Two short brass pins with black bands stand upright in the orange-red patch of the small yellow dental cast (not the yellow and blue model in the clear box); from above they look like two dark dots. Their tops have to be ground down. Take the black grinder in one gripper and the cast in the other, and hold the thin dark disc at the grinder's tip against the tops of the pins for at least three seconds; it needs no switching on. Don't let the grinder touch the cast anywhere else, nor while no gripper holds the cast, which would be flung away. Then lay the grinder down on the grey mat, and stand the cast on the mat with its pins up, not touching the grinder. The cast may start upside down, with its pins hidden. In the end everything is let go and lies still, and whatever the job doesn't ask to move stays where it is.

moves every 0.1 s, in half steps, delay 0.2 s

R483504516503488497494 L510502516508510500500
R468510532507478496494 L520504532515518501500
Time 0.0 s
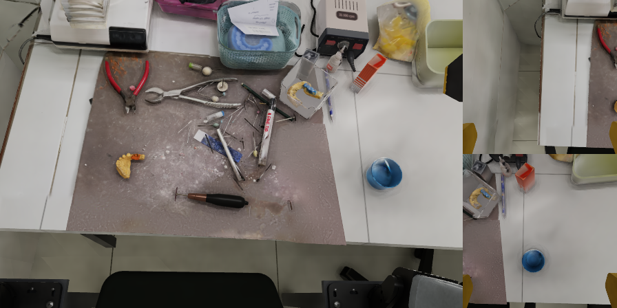C567 R597605323500590544600499501093 L409604321499589546600499504093

R430530545505460495491 L543520545521534501493
R399546550501446496494 L565528553525546500493
R373562544499436496491 L586544544526554498492
R361568536499434496494 L595552540528558498495
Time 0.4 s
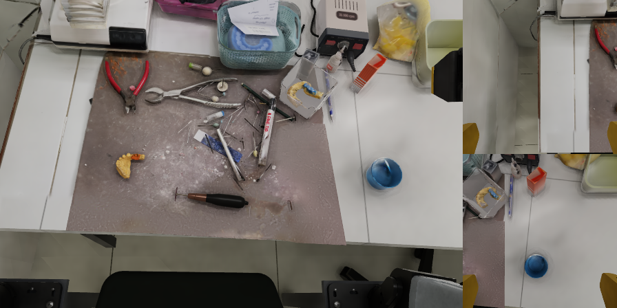C567 R588609327494590544598497518083 L413610325504588547600499494087

R355572519500432498491 L603558528528560496494
R353570511500432500494 L604558523530560495500
R353572495500434500491 L602558516531560493494
R355572484500436500494 L602558507531558493500
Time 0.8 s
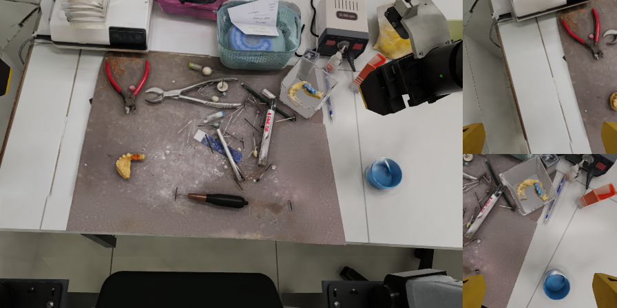C567 R565621329483592535585496553072 L427625327519586547594497467079

R357574467500436502491 L600558499531558493494
R359574457500436502494 L599558494533556490500
R366578445500438502491 L593558487532554488494
R370580435500438502494 L593556483532552488500
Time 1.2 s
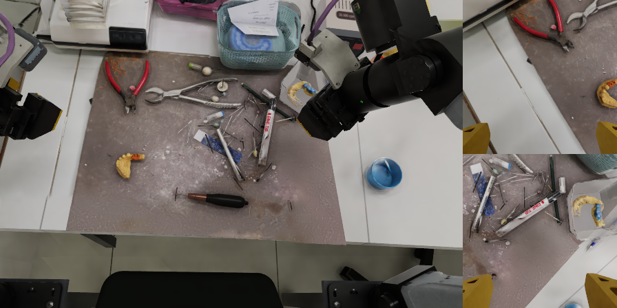C567 R543634323474593525561496579061 L441640323534583544582498442072

R380584425499440504500 L587556476530550489500
R387586419499442504500 L583560469530546487500
R407588415497448503500 L566560464522538489500
R423588413496454501500 L555556465516530490500
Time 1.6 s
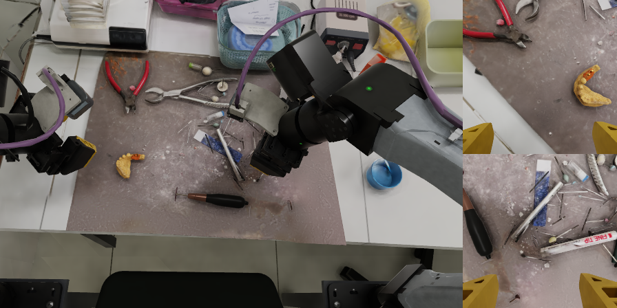C567 R524649311470594514532496595055 L453656316546580539566499425068

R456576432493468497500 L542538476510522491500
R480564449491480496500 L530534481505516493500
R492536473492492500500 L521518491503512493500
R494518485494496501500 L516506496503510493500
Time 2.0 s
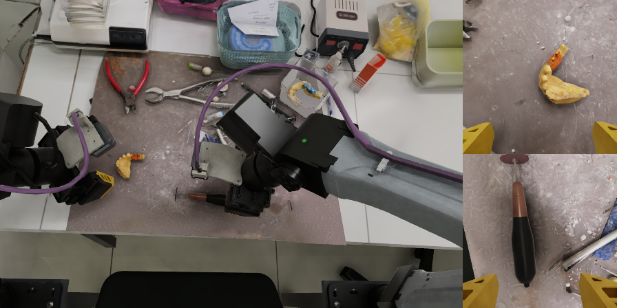C567 R516662298471596505512498599055 L458667309550579535557499418068

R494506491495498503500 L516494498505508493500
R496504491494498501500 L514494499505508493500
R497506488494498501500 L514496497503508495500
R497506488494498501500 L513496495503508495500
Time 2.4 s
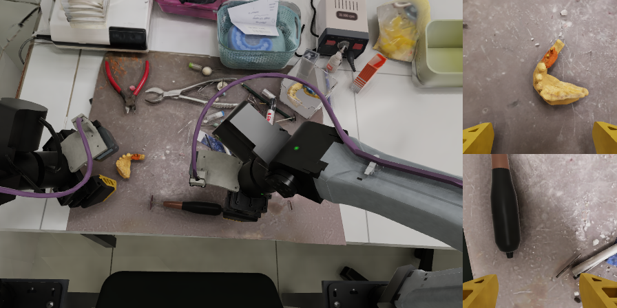C567 R516664298471596505512498599055 L459668309551579534557499418068

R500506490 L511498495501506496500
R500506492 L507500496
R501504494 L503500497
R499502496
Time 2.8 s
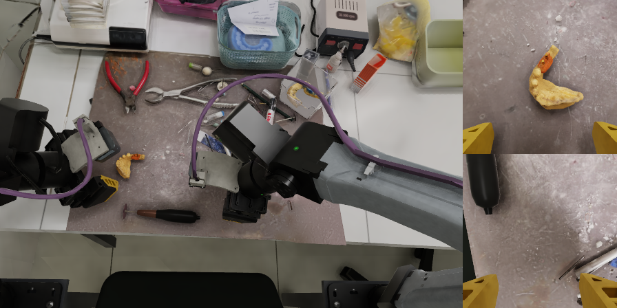C567 R516664297470595503511500599055 L460668309554577534554499416068

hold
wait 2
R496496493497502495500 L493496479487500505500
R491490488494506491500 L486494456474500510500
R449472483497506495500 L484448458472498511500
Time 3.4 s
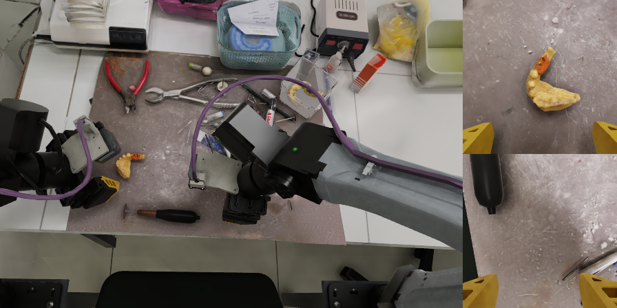C567 R516664296470595502511501599055 L460668308554577533554499416068

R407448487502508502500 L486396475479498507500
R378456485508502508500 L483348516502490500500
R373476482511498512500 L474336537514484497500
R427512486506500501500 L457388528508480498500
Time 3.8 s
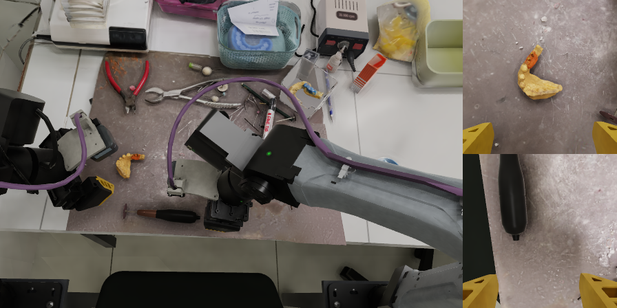C567 R502661292469595500507502600055 L460655307553579530553496416068

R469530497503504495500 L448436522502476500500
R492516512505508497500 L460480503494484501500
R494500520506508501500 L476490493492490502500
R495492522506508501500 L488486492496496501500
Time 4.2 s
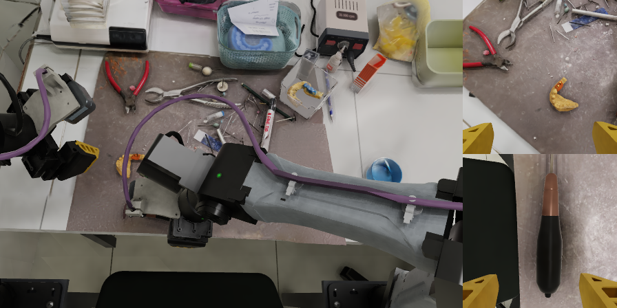C567 R494665286471596497503504600055 L455642313551576540561500421068

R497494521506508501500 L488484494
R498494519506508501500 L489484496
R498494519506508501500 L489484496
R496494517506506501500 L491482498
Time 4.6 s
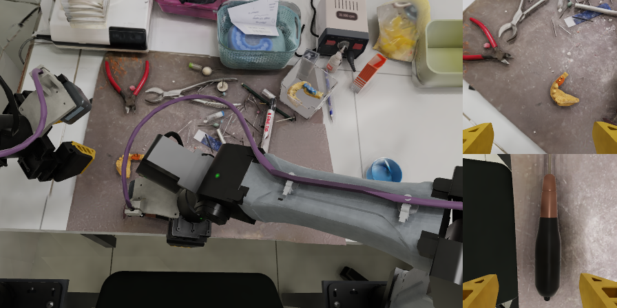C567 R494665286471596498503503600055 L454642313551577539562499421068

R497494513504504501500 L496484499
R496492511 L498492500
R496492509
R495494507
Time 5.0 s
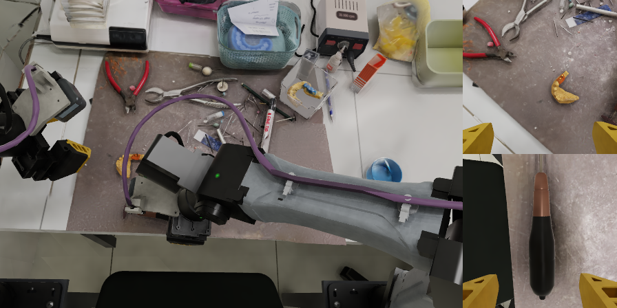C567 R494666288472596500505501600055 L453640313550577540563499422068

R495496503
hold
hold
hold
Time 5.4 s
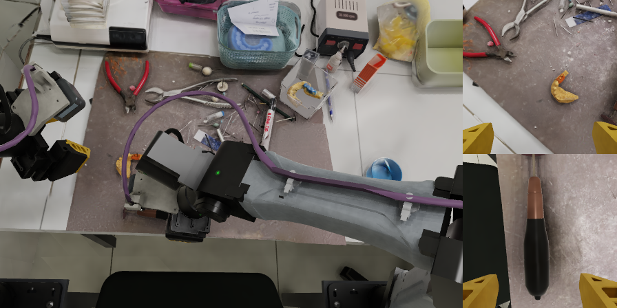C567 R494665289471596501506500600055 L453640312550577539563499422068

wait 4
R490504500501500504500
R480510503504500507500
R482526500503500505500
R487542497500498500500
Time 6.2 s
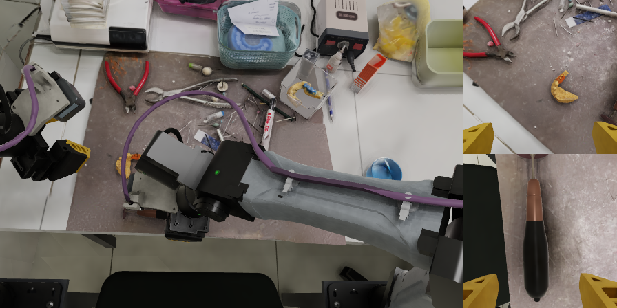C567 R493665289470595502506500600055 L453640312550577539563499422068

R499546494
R506546490497500495500
R510536490
R511532487499498494500
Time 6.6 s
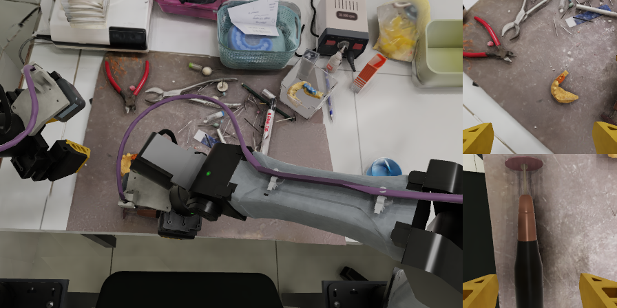C567 R490670290469595502506500600055 L453640312550577539563499422068

R513526487499498494500
R515522486496498493500
R515520486499498494500
R515518486499498494500
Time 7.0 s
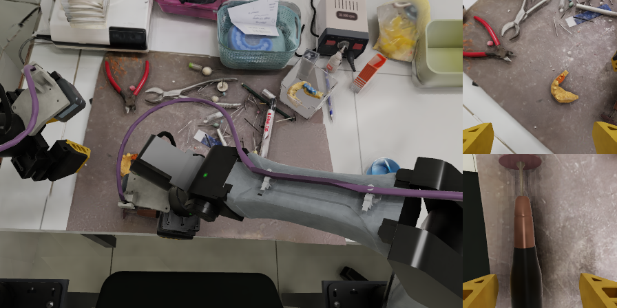C567 R490671291468595502507500600055 L453640312550577539563499422068

R515518486499498494500
R513516487499498494500
R508508492
R503504497
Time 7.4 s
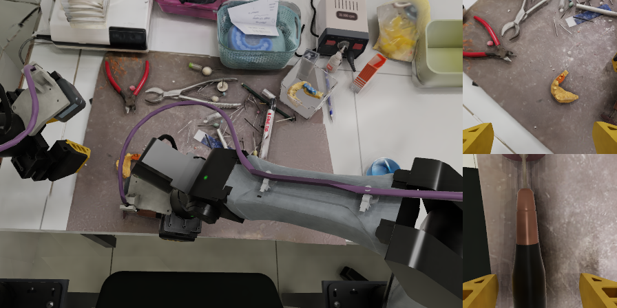C567 R491673290470595502506500600055 L453640312550577539563499422068

R504502499
hold
hold
hold
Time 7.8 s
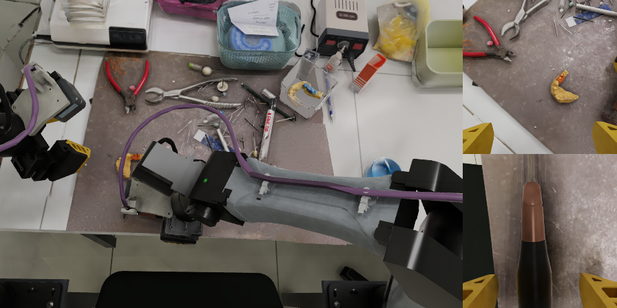C567 R491673289471596501506500600055 L453640312550577539563499422068

R500500500500500500460
R500500500500500500460
R500500500500500500465
R500500500500500500477
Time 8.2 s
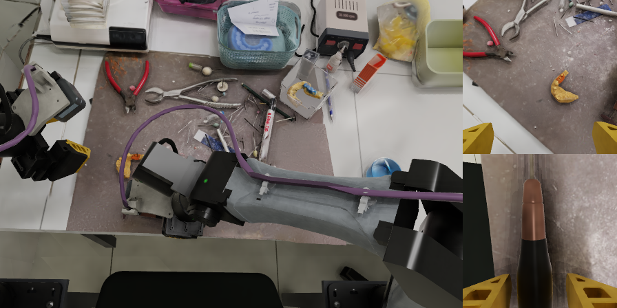C567 R491673289471596501506500600024 L453640312550577539563499422068

R500500500500500500477
R500500500500500500477
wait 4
R519486494496502491490
R536474488492506481490
R527424500499524486490
R514376515509540494490
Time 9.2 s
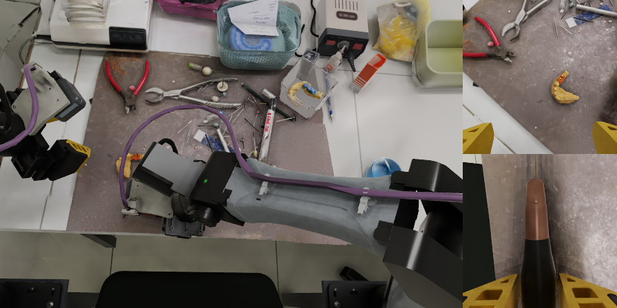C567 R492673288472596501506501600024 L453640313550577539563499422068

R491324516522560517490 L502500500
R469280515535574543490 L504502501502502500500
R463268500537580561490 L506506501
R465280492533582570490 L510512500504504499500
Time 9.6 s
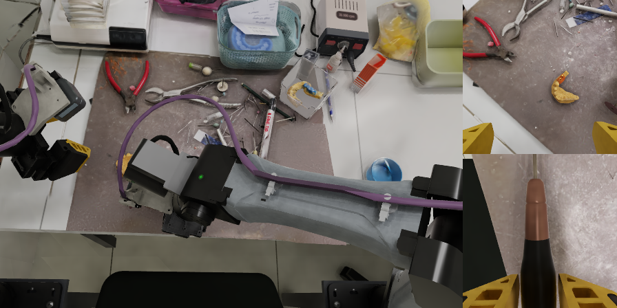C567 R493660288477597512527495596024 L453640313550577540563499422068

R477308489521584575490 L513522495502508500500
R482324492516584578490 L516534490502508500500
R480326494510582586490 L519544485500510500500
R478320495505578595490 L525548484502512500500
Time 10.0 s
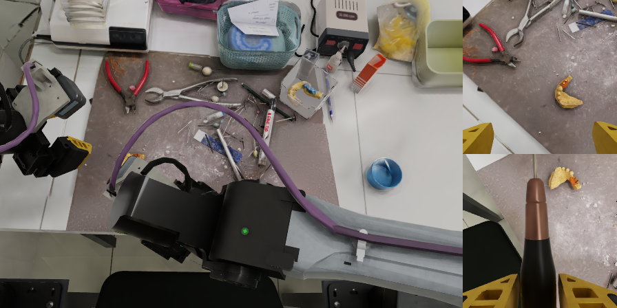C567 R490637282461585535559494581024 L454641314551575542562501422068

R478316493501574602490 L527550485502514500500
R481312490496572608490 L528554487502514500500
R485312487491568611490 L527560485502512500500
R488312484485566614490 L527564484500512500500
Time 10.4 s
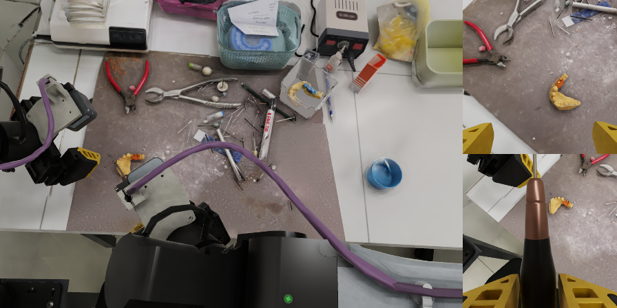C567 R487622276449570550579516559024 L457647313553575539558501419068

R492310483480562618490 L523560482500510500500
R497304480474560621490 L521556485500508500500
R503304479471556622490 L517550486500506500500
R509306477467552623490 L515546486498504500500
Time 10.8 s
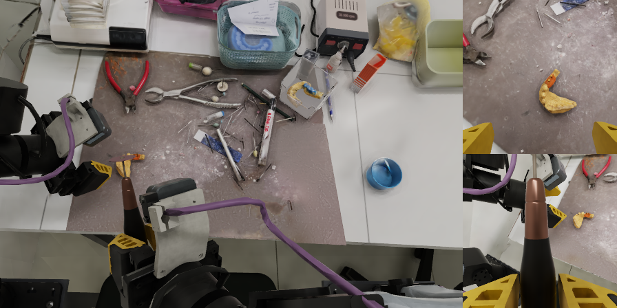C567 R484609269439552560578550536024 L460656311555575536554501416068

R513320475466544612490 L511542487496502501500
R514332472466536604490 L509538486494502501500
R515352476472526584490 L506534482494500501500
R514374482478518567490 L504530481492500502500
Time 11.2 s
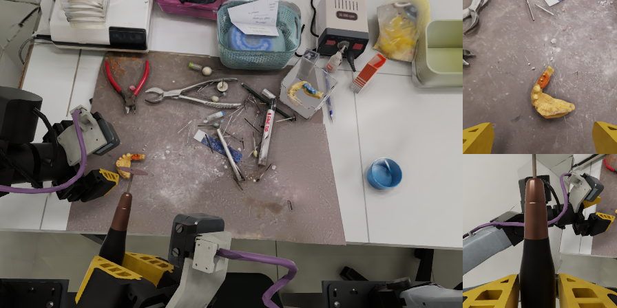C567 R481594260432533565555582516024 L462661310556575534552501414068

R516400498485516549490 L502526481492500502500
R514416509490514537490 L500522484492498502500
R513428513492512528490 L500520484492498502500
R513432513494510526490 L500518482494498501500
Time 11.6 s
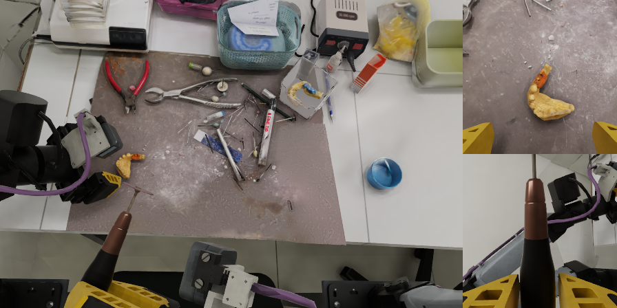C567 R481587256429526566541591508024 L462663310556576534551501414068

R513434511495508524490 L500518482492498502500
R513438511497508521490 L500518482492498502500
R511444512496506519490 L499514486494498501500
R510460508497504515490 L498510492
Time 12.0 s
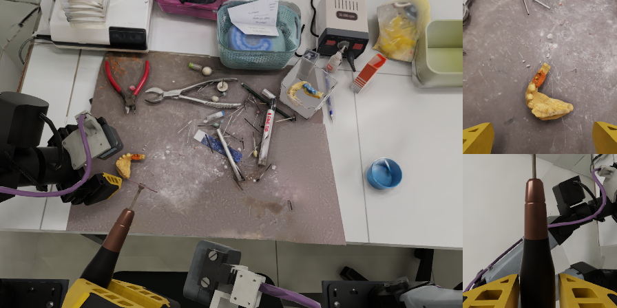C567 R481583257430523567536593506024 L463664308556576533551499414068

R508478506498502509490 L497506497
R507486505
R507490503
R507490503
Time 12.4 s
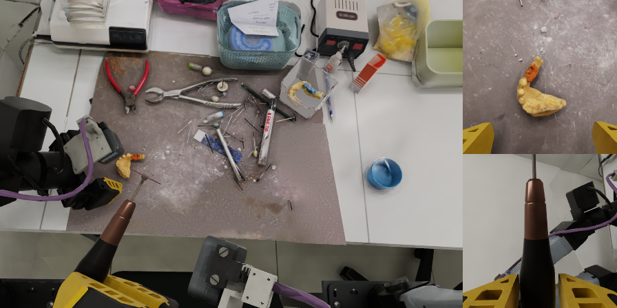C567 R482580258430520569532595504024 L462665307556577531551497414068

R507492503
R502496502
hold
R498504498
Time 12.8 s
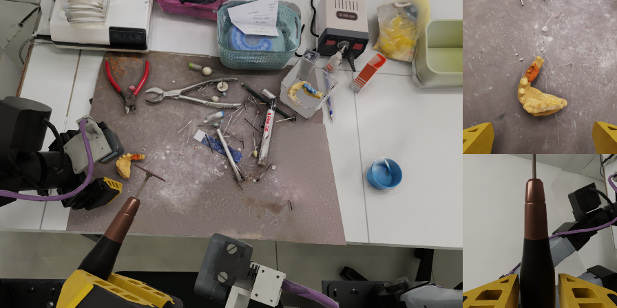C567 R483578258430519568530595504024 L462665307556577532552498414068

R498504498
R498504498
R498504498
R498504498
R498504498
R498504498
R498504498
R498504498 L508496519508498498500
R498504498 L519492539515494494500
R498504498 L526514533509496496500
R498504498 L528538522502496500500
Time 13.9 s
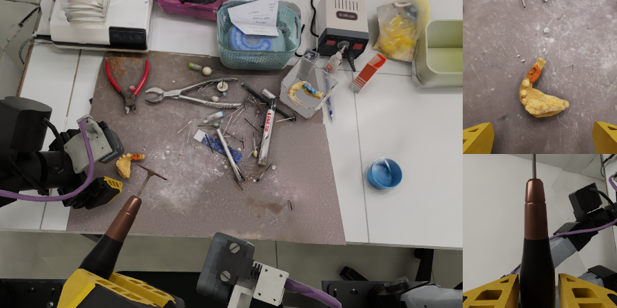C567 R483578258430519568530595504024 L463665309556575534552500414068

R498504498 L521544510496498501500
R498504498 L516536509496498501500
L510520510498498500500
L510516508498498500500
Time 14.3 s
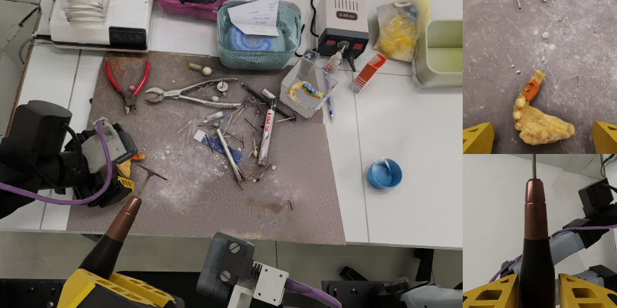C567 R483578258430519568530595504024 L467671310556576533551499414068

L505510505
L503506505
L501504504
L499504504
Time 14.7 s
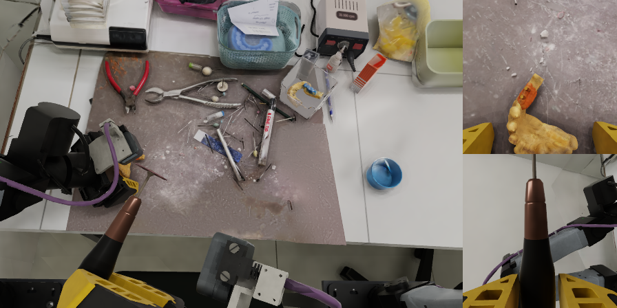C567 R483578258430519568530595504024 L468673310556577532551499414068

L498504502
L498506502
L498504502
hold
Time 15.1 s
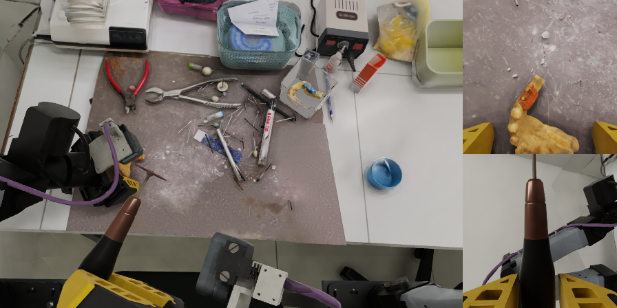C567 R483578258429519568530595504024 L468673310556577532551499414068

hold
hold
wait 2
L500498502500500500460
L500498502500500500460
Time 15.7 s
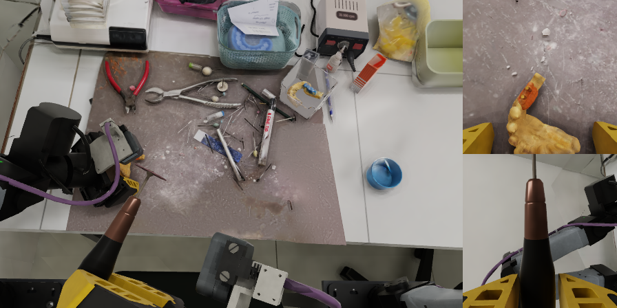C567 R483578258429519568530595504024 L468673310555577532552499414068

L500498502500500500460
L500498502500500500460
L502498502500500500460
L502498502500500500460
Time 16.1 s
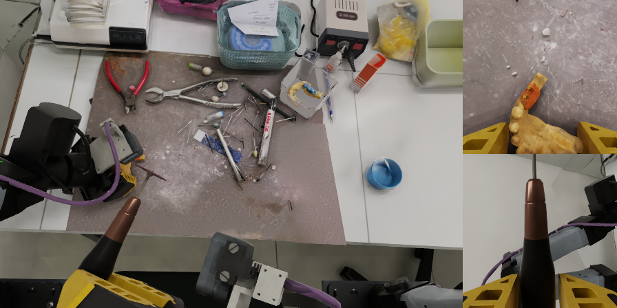C567 R483578258429519568530595504024 L468674310555577532552499414046

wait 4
R500500498502500502490 L501488504
R501500496 L503478505
R503498493503498505490 L503464505
R504496489506498509490 L503454503
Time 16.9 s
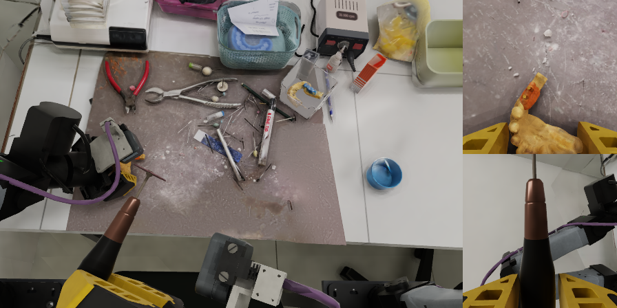C567 R483578258429519568530595504024 L468673312555577533552499415046

R507494484509496512490 L510418508510508500490
R515482484510496518490 L520386514522514497490
R526462490508498527490 L539364526547528497490
R538444495509500537490 L553358535567540497490
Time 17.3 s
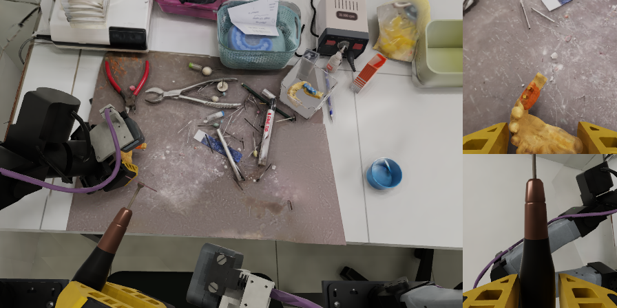C567 R481582255427517566530595508024 L470662315556574536552502414046

R548434503507502541490 L562364537584544499490
R553438508507502541490 L567362542596544498490
R551452517506502534490 L571342543612542495490
R547464524504500526490 L574318545623540490490
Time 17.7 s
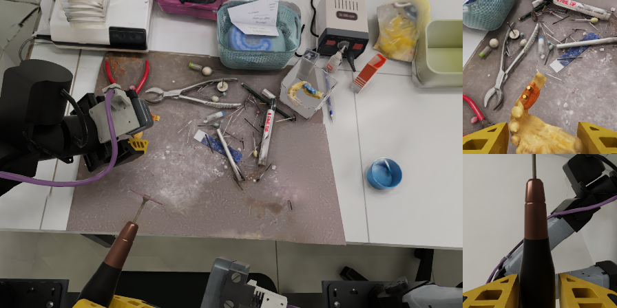C567 R484580254425505565518597514024 L479645321565561546536529411046

R539472528503500520490 L569308533624534488490
R531478530501500514490 L563304523624530486490
R523480528501500512490 L554306504622524484490
R518482525500498508490 L547310491619520483490
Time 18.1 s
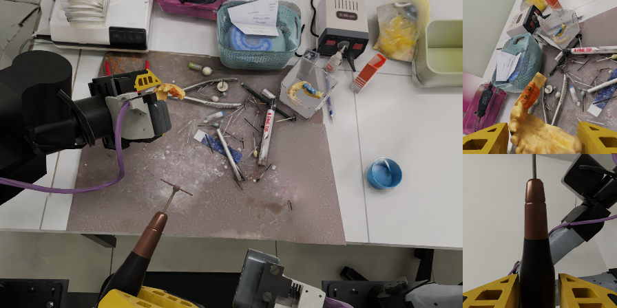C567 R489578256425498566511598515024 L489626325577534555521567429046

R513482520500494508490 L540312476619514481490
R510484518499492506490 L533316464618510479490
R508486517501492506490 L520322452618504477490
R507490515501492504490 L510330444615500475490
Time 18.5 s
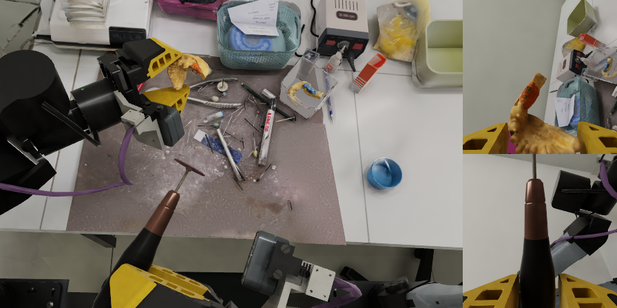C567 R490577260427497568509598515024 L497605324584500554520592468046

R507494513501492504490 L497340433613494472490
R507494513501492504490 L488348421610490471490
R509494512501494504490 L483370418598488469490
R509492512499494504490 L479392419586488472490
